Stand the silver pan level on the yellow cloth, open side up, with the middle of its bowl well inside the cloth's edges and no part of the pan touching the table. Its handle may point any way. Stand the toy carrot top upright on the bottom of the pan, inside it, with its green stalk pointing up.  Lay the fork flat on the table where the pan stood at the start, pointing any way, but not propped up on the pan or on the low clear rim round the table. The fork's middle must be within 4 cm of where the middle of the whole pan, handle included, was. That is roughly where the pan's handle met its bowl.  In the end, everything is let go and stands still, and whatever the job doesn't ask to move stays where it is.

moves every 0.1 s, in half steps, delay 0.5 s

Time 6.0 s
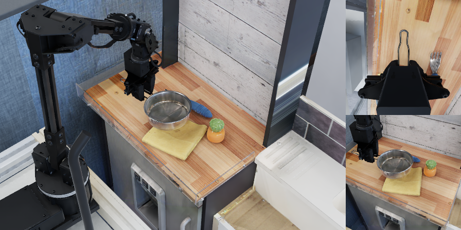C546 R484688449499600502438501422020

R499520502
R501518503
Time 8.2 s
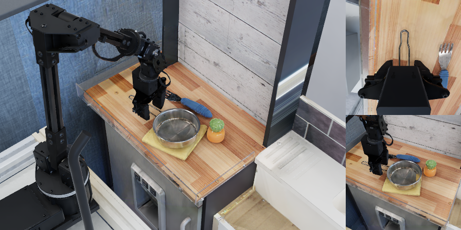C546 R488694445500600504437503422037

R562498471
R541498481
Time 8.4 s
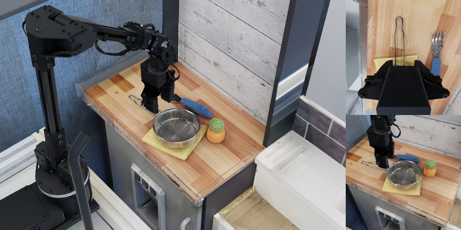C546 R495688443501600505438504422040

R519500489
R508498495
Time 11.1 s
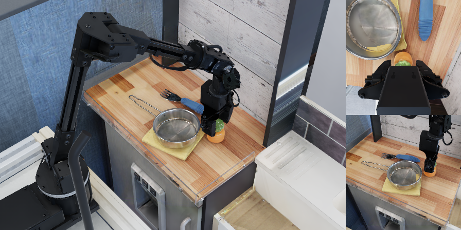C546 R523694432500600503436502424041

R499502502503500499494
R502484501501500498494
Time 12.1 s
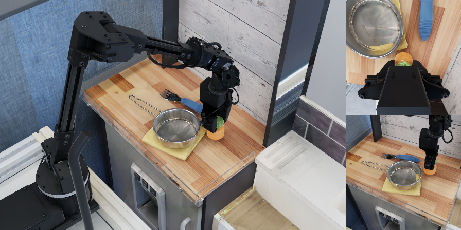C546 R522690432500600503436502423031

R500490500
R500492500
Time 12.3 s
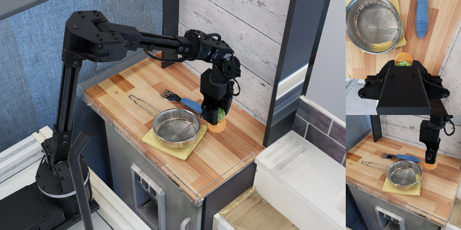C546 R522686432500600504435503424031

R501494503
R502496501
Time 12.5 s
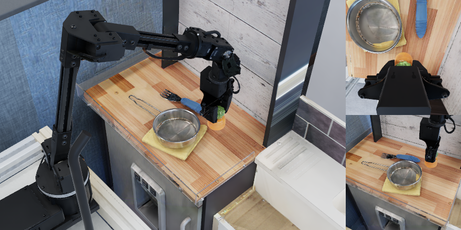C546 R522685432501600504435504424031

hold
hold
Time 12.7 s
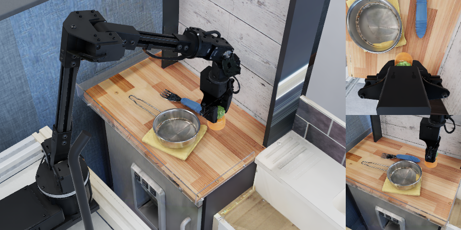C546 R522685432501600504435503424031

hold
hold
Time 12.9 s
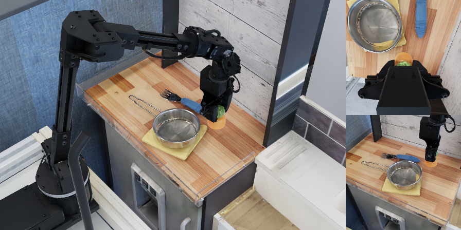C546 R522684432501600504435504424031

R484494499499498502500
R471490497
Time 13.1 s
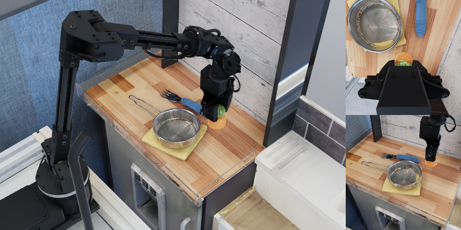C546 R522684432501600504435504424031

R440484501
R412486502
R410506506
R422528506503498499500
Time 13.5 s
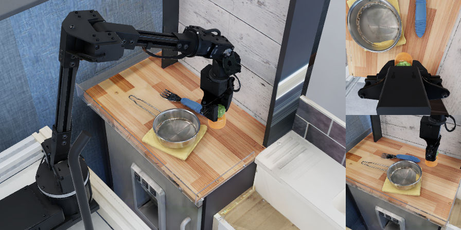C546 R522683432501600504435504424031

R451546502
R474548500501500503500
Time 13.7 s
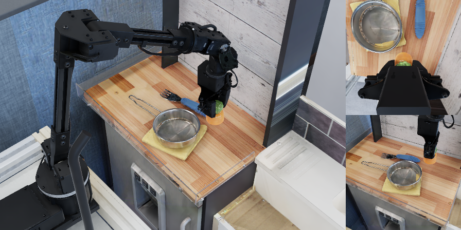C546 R520681433502600504435505424031

R488542500
R493534500499498502500
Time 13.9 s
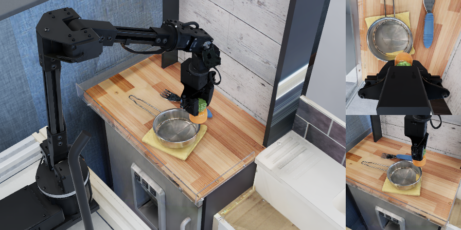C546 R510680433500600503435502424031

R496528499
R496524499
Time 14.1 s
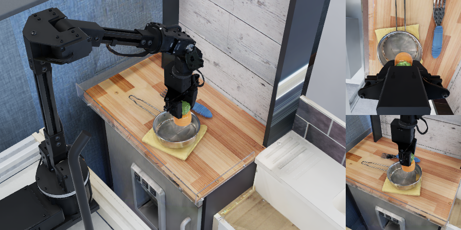C546 R503683433500600503436502424031

R496522499
R496520499
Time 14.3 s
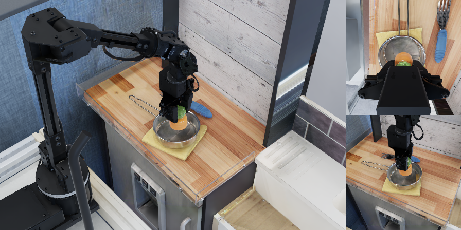C546 R502686433501600504436503423031

R496518499501500503519
R496516499501500503519
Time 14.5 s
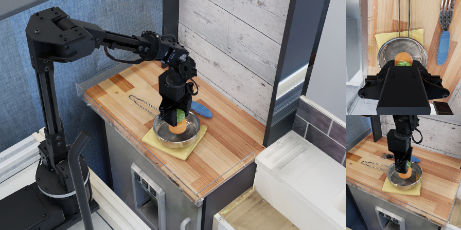C546 R502689433501600503436503423031

R497512501502502501512
R496510499
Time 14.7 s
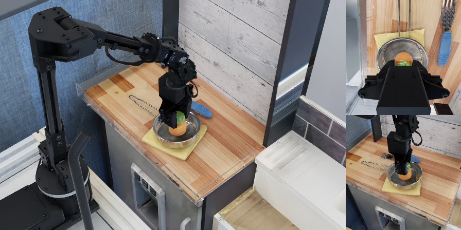C546 R502690433501600503436503423031

R496508499
R496508499
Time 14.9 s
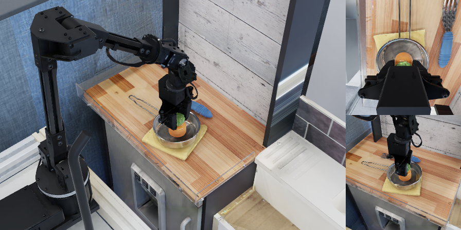C546 R502691433501600503436503423033

R497508501
R497506501
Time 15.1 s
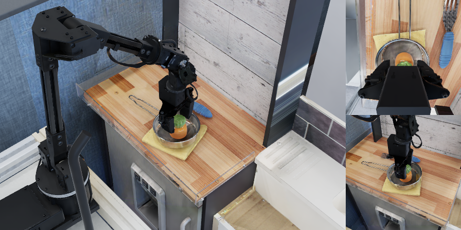C546 R502692433501600503436503423048

hold
hold
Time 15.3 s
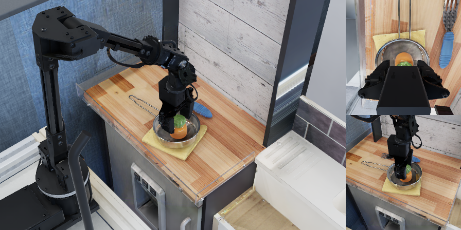C546 R502692433501600503436503423048

hold
hold
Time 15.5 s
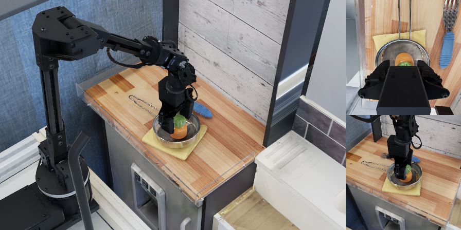C546 R502692433501600503436503423048

hold
hold
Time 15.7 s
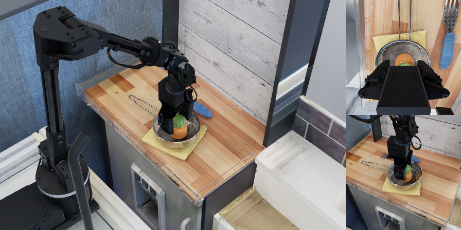C546 R501693433500600504435503424048

R504482501
R509464501499500497500
R513448513497500493500
R514434526497498491500
R525458560491494485496
R535490585485492483500
R533518584485492486500
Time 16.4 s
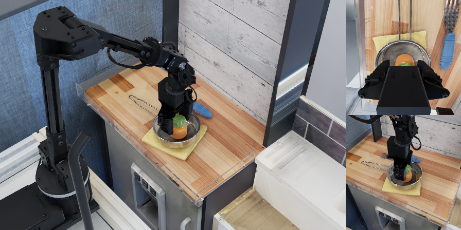C546 R501692433500600503435502424048

R528532566489492488500
R520526539492494490500
